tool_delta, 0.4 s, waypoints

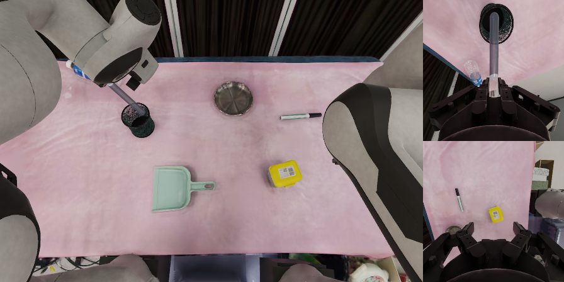R 264 545 210, -2 100 0, -6 0 -100, 85. L -303 630 435, -54 83 12, -42 -14 -90, 19. Camera 850, -1 93 36, 100 1 0

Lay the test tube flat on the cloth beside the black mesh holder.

L563411504512550516481
